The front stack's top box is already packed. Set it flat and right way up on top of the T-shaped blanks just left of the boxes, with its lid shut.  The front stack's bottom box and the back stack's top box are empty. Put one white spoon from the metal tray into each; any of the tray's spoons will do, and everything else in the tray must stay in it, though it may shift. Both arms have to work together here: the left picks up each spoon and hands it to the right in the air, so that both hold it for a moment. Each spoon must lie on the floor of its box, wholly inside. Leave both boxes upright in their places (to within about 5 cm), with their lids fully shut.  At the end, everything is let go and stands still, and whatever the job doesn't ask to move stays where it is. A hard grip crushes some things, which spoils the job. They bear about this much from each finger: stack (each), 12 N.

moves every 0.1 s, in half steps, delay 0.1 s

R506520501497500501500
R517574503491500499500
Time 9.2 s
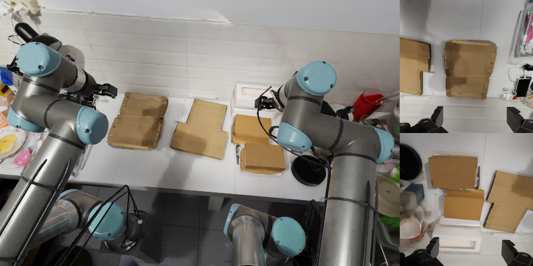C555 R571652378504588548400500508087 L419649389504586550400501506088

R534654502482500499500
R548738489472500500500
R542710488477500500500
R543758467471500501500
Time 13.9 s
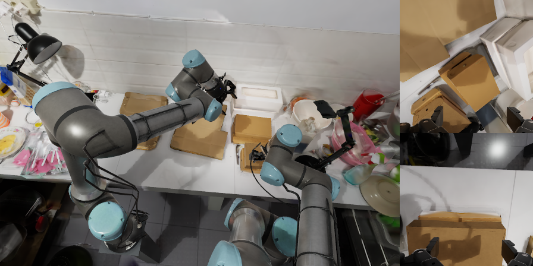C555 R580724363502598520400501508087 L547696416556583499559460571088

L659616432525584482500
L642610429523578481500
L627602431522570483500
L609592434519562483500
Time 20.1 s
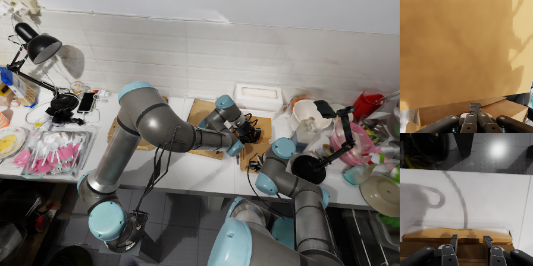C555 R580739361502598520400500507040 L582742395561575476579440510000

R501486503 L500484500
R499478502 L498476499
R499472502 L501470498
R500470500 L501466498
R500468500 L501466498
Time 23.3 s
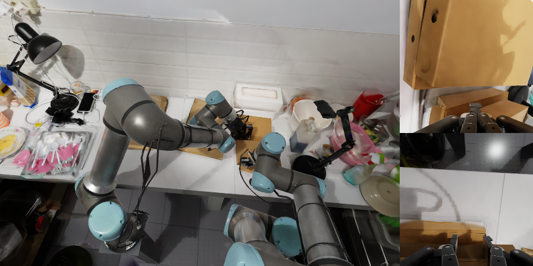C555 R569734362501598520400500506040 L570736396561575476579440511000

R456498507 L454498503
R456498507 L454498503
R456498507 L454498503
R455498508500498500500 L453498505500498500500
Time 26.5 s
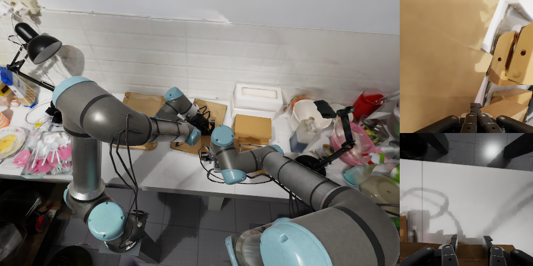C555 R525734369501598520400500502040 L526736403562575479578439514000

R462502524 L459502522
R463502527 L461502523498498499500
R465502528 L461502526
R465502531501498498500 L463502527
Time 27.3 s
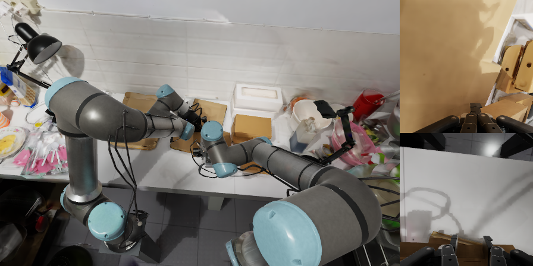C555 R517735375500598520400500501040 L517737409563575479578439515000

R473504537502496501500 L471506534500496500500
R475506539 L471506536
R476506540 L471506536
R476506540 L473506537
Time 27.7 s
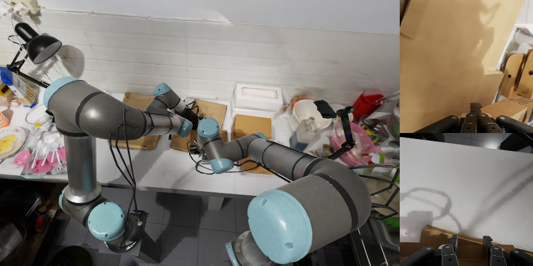C555 R514736379500598520400500500040 L513738413563575481578439516000

R476506540 L473506537
R476504540500498500500 L474508536498498499500
R476504540 L474508536
R476506540500498500500 L473508537
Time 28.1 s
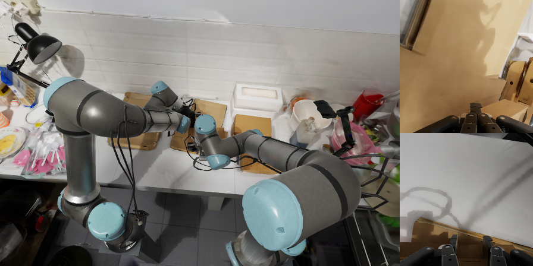C555 R511737384500598520400500499040 L510739418563575481578439517000

R476506540 L474508536498498499500
R476508540500496500500 L474508536
R476510540 L474512536
R478512538 L474514536500498500500
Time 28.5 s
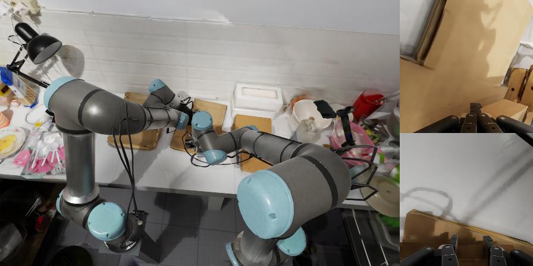C555 R508738388500598520400500498040 L507740422563575481577439517000

R478516538 L475518534
R478518538 L475520534
R477520535 L477522531
R479522532 L478524529
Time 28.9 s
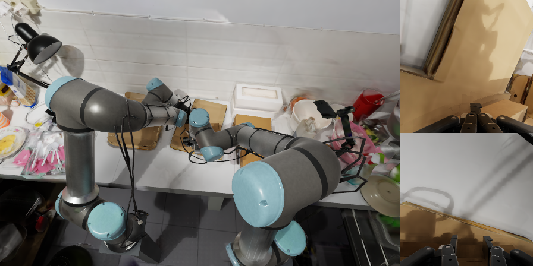C555 R505740392499598520400500497040 L504742426563575482577439518000

R485522526 L484524523
R489520519 L488522516
R494514515 L494516510
R497508510 L497510505
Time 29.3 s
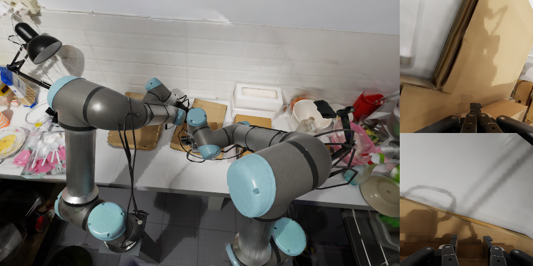C555 R504743395499598520400500497040 L502744429563575482577439518000

R499500497 L497502512
R500492488 L498496520
R499482486 L498484522
R500472484 L498474522
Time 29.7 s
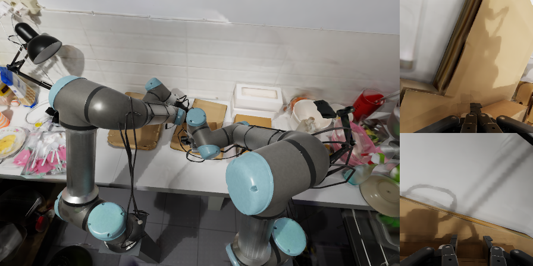C555 R503743395499598520400500497040 L502745430563575482577439518000

R502464485 L498464520
R503458488 L497458517
R501454491 L498450515
R501456494 L499452513
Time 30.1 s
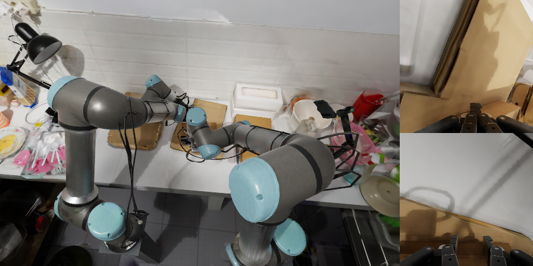C555 R503739394499598520400500497040 L502741432563575481578440518000

R500456496 L499452513
R500456496 L499452513
R500458496 L500452512
R501458494 L498452511
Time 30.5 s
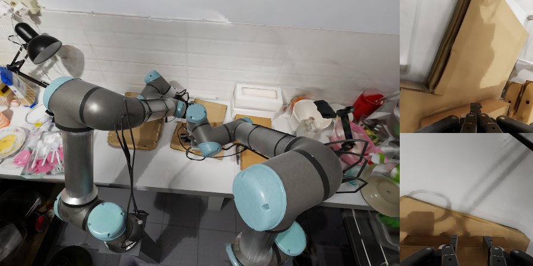C555 R503734393499598520400500497040 L502736433563575481578440518000

R500468496 L499462509
R502478497 L498474508
R502486497 L499482506
R501492498 L498490503
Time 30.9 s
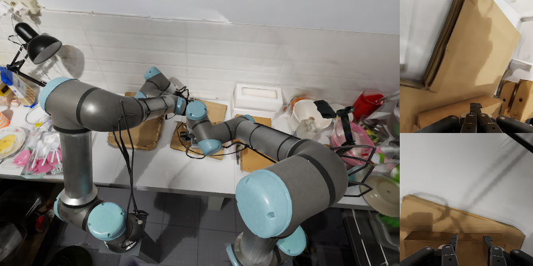C555 R503730393499598520400500497040 L502732434563575481578440518000

R501496498 L498492503
L498494503
L498494503
L499496502
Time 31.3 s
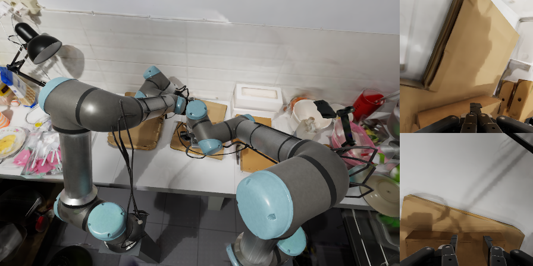C555 R503729393499598520400500497040 L502732434563575481577439518000

hold
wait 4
R507500500
R530500501
R564498501495500501500
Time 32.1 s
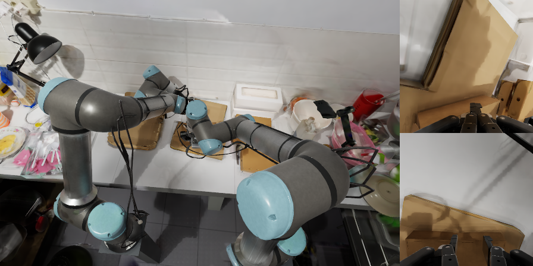C555 R503729393499598520400500497040 L502731435563575482577439518000

R605498500492498502500
R643498494488498505500
R678500482484498507500
R702502469482498510500
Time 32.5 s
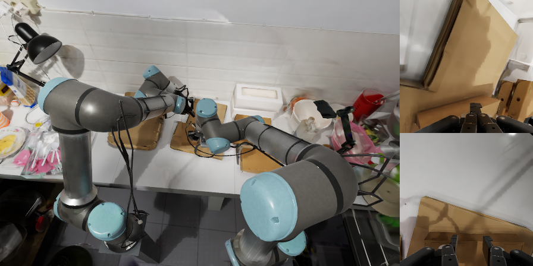C555 R517729393498599516400499496040 L502731435563575482577439518000

R716504449482496515500
R720506431483496520500
R714510413487496525500
R702516399493498528500
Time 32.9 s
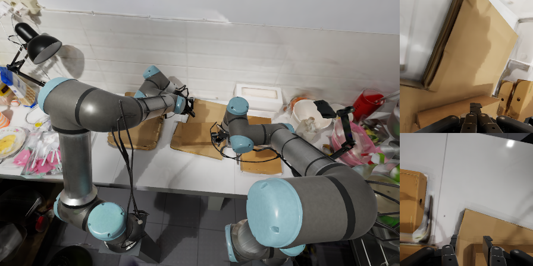C555 R540729388493599510400494495040 L502731434563575482577439518000

R682520389498500531500
R656526386506502534500
R631530389511502532500
R605534397518504532500
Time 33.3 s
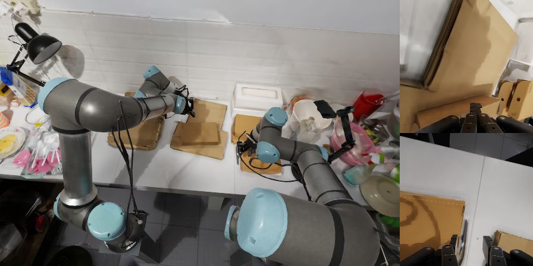C555 R563731375481598507402481495040 L502731434563575482577439518000

R585536408523504528500
R567536423527506525500
R553536438528506519500
R541534455529508515500
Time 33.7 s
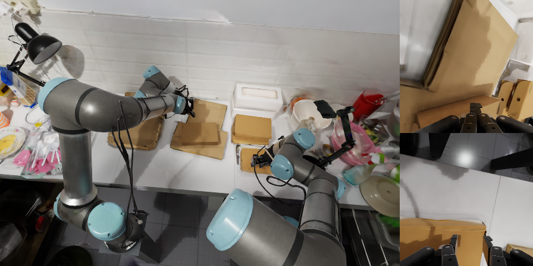C555 R575736363469594516405470495040 L502731434563575482577439518000

R531532467526508511500
R525526478523506509500
R517520487518504506500
R511514493511504504500
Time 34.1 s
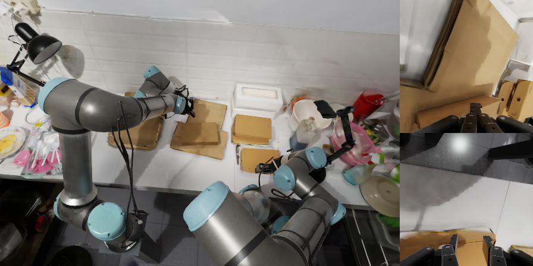C555 R579739359465590527406465494040 L502731434563575482577439518000

R507508497506502501500
R504504498
hold
hold
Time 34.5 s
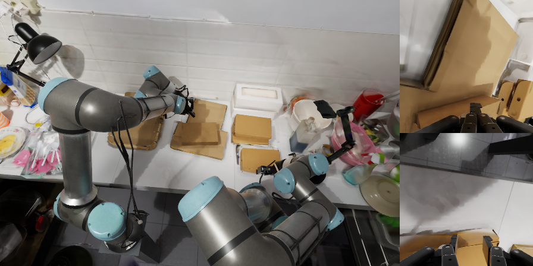C555 R580741358464588530407465494040 L502731434563575482577439518000

hold
hold
L502492501
L502484501
L502476501
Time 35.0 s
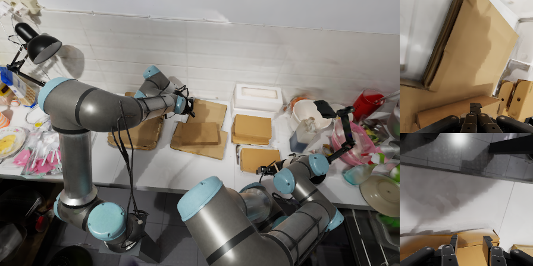C555 R580741358464588530407465494040 L502731434563575482577439518000

L500468500
L500464500
L500464500
L500472500
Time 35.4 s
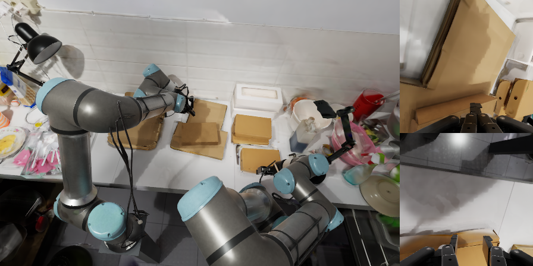C555 R580741358464588530407465494040 L502728434563575481577439518000

L500480500
L500486500
L502490501
L501494503
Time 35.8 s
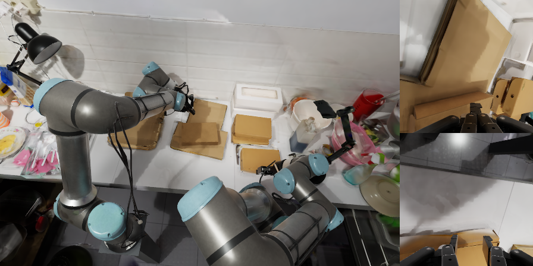C555 R580741358464588530407465494040 L502726434563575481577439518000

hold
hold
hold
hold
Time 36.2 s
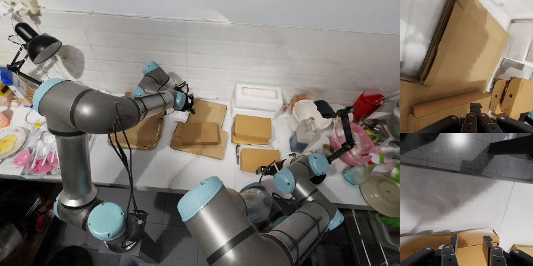C555 R580741358464588530407465494040 L502725435563575482577439518000

L510506492499500502500
L536514470500500507500
L576528438502502515500
L620540399506502525500
L657548361511502532500
L682552327516500535500
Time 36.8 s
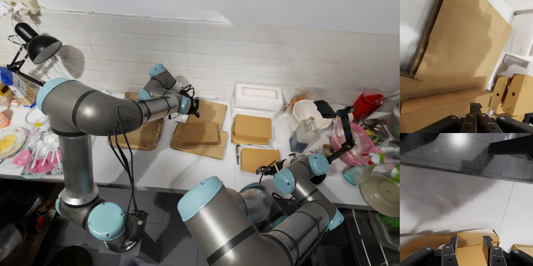C555 R580741358464588530407465494040 L510728429559579482581443517000

L646540356514498527500
L650536338521496524500
L646530324524492519500
L649522305527488514500
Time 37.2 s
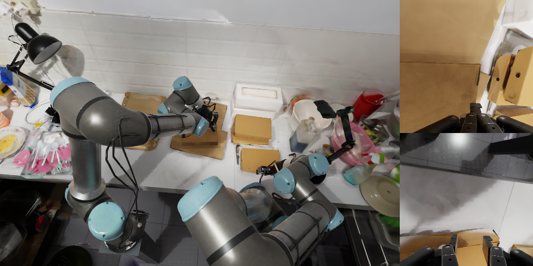C555 R580741358464588530407465494040 L529733410548587488587453514000

L642514296528486507500
L624506304527486502500
L598498330523486497500
L569496369517490494500
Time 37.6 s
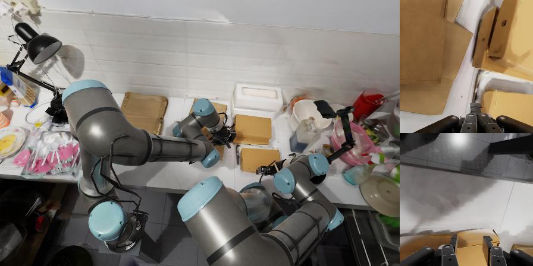C555 R580741358464588530407465494040 L548735384545590501589456513000

L542496413512492495500
L523498449507496497500
L511500474
L503500488
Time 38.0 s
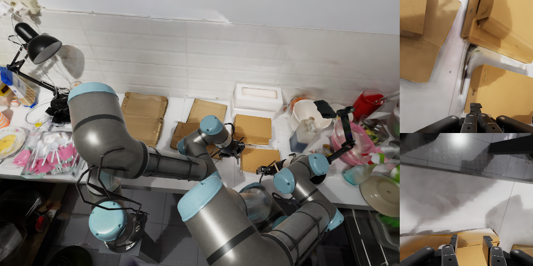C555 R580741358464588530407465494040 L554734374546588507587453513000

L501500494
hold
hold
hold
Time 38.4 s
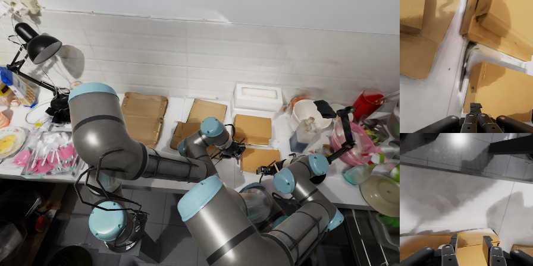C555 R580741358464588530407465494040 L554734374546588507587453513000

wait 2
R493498500501500503500 L504500509499502497500
R487498502 L511500516500506496500
R480496502501500505500 L518500525500508493500
R476496502 L523500532501510491500
R473494503500500507500 L526498534501512491500
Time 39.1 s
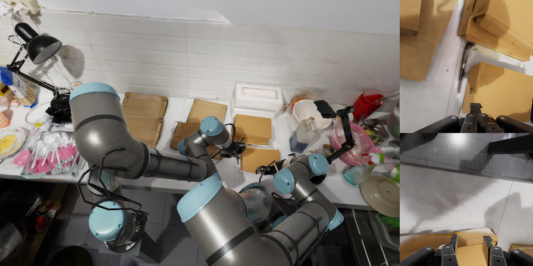C555 R579740358463588531407463493040 L555734375548588506587452512000

R471494501500500507500 L527498537502512489500
R471494501500498507500 L527498537500512488500
R471494501500498507500 L527500537500512488500
R470494503500498507494 L527500537500512488500
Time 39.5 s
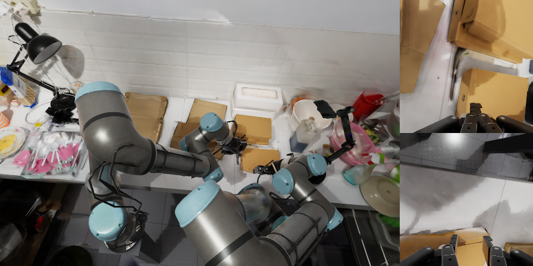C555 R575740358461587531408461493040 L558734379552585504585448507000

R470494503500500507494 L527500537500512488500
R472496504500500507488 L527502537500512488500
R473496503500500507488 L527502537501512491500
R478498501500500504492 L522502529500510493500
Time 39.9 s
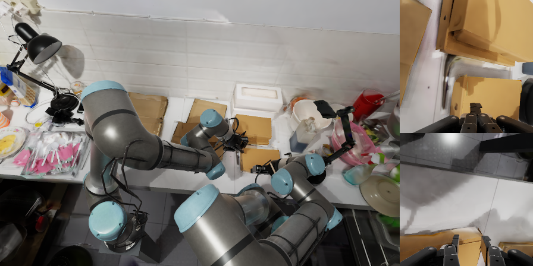C555 R572739359458585531409458493033 L561734383556583501583444503000

R478498501500500504486 L521502527500510493500
R480500502500500504490 L518502525500508493500
R480500502500500504492 L516502524500508493500
R481500500500500504483 L516502524501508494500
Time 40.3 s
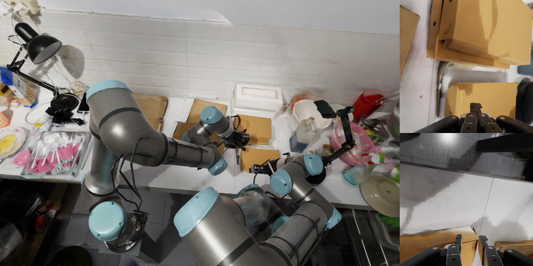C555 R570739359457585531410457493024 L563734386558581499581442500000

R483500501500500504489 L514502523501508494500
R484500500500500504491 L516502521501506494500
R486500501500498504491 L514502520500506496500
R488500500 L511502516500504496500
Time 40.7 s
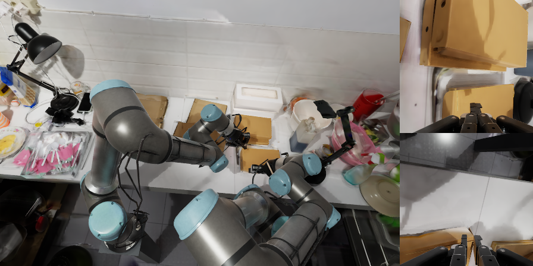C555 R568739359455584531411455492010 L565734389560580498580440497000

R488500500501500503492 L511502513
R490500501501500503492 L509504512500504496500
R490500501501500503492 L509502512
R490500501 L509502512
